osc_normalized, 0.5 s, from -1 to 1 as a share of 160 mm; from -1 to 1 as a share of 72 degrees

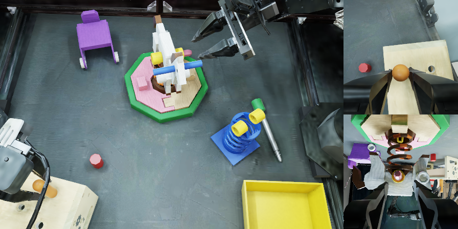R 180 -98 156, -22 85 -49, -96 -27 -4, 40. L -157 193 179, -18 -51 -84, -94 34 -1, 19. Camera -261 -11 699, 44 -4 -90, 1 -100 5

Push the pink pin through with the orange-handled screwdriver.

[0.000, 0.000, 0.000, 0.000, 0.000, 0.000, -0.37, -0.025, -0.011, 0.026, -0.013, 0.009, -0.006, -0.44]
